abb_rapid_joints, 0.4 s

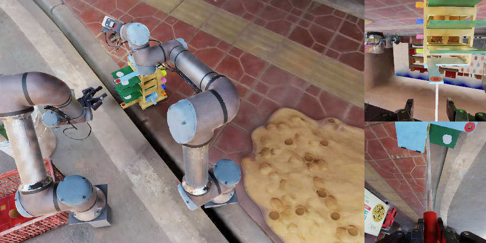R joints 111 -75 92 -163 -89 -17, 662 105 739, 77 33 -55, -52 82 -23, 22. L joints 94 -47 119 -104 -207 152, 569 232 427, 43 -87 25, 90 45 0, 52. Camera -335 -2 1546, 51 -13 -85, -14 -99 6
T_ROB_R: MoveAbsJ [111.0,-74.8,91.6,-162.6,-88.5,-16.7], vmax, fine, tool0;
T_ROB_R: g_MoveTo 22.3;
T_ROB_L: MoveAbsJ [93.7,-47.3,119.1,-103.7,-206.6,151.6], vmax, fine, tool0;
T_ROB_L: g_MoveTo 52.3;

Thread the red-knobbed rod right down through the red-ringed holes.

T_ROB_R: MoveAbsJ [115.6,-74.8,92.8,-162.2,-89.9,0.8], vmax, fine, tool0;
T_ROB_R: g_MoveTo 0.0;
T_ROB_L: MoveAbsJ [93.6,-47.3,119.1,-103.7,-206.6,151.6], vmax, fine, tool0;
T_ROB_L: g_MoveTo 52.2;
